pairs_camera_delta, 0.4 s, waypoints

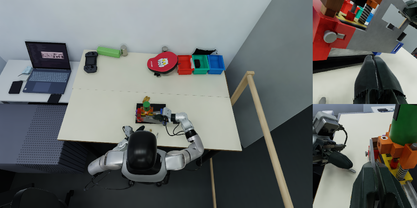R -11 80 1069, -96 0 27, 14 -87 48, 4. L -85 147 1111, 67 -65 37, 66 28 -70, 0. Camera 1126, 2 -48 -88

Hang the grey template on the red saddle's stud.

R: position x=-10 y=+1 z=+0 rotation rx=-0.1 ry=-0.4 rz=-0.1 grip=-4 | L: position x=+0 y=+0 z=+0 rotation rx=-0.1 ry=-0.1 rz=-0.1
